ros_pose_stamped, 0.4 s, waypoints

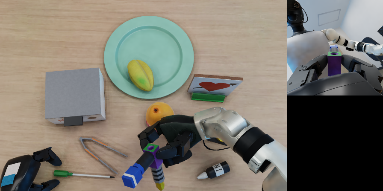R 183 4 164, -60 58 55, 26 80 -55, 23, tips -7 65 133, -8 96 127, -46 39 61. L 152 240 16, -2 -50 -86, 100 -5 1, 30, tips 3 65 125, 4 103 131, 44 45 57. Camera 145 10 728, 27 1 -96, -1 -100 -2
right_pose: {position: {x: 0.1835, y: 0.0036, z: 0.1642}, orientation: {x: -0.319, y: -0.349, z: -0.019, w: 0.881}}
right_gripper: {position: 0.0231}
right_thumb: {thumb_x: -0.0070, thumb_y: 0.0648, thumb_z: 0.1333}
right_index: {index_x: -0.0081, index_y: 0.0959, index_z: 0.1274}
right_middle: {middle_x: -0.0463, middle_y: 0.0393, middle_z: 0.0608}
left_pose: {position: {x: 0.1523, y: 0.2401, z: 0.0161}, orientation: {x: 0.702, y: 0.663, z: -0.185, w: 0.184}}
left_gripper: {position: 0.0304}
left_thumb: {thumb_x: 0.0033, thumb_y: 0.0647, thumb_z: 0.1249}
left_index: {index_x: 0.0036, index_y: 0.1031, index_z: 0.1305}
left_middle: {middle_x: 0.0440, middle_y: 0.0453, middle_z: 0.0572}

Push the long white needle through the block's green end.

right_pose: {position: {x: 0.1837, y: 0.0034, z: 0.1641}, orientation: {x: -0.319, y: -0.349, z: -0.019, w: 0.881}}
right_gripper: {position: 0.0023}
right_thumb: {thumb_x: -0.0070, thumb_y: 0.0654, thumb_z: 0.1330}
right_index: {index_x: -0.0083, index_y: 0.0966, index_z: 0.1276}
left_pose: {position: {x: 0.1498, y: 0.2359, z: 0.0070}, orientation: {x: 0.706, y: 0.659, z: -0.189, w: 0.178}}
left_gripper: {position: 0.0000}
left_thumb: {thumb_x: 0.0014, thumb_y: 0.0736, thumb_z: 0.1227}
left_index: {index_x: 0.0019, index_y: 0.0961, index_z: 0.1285}
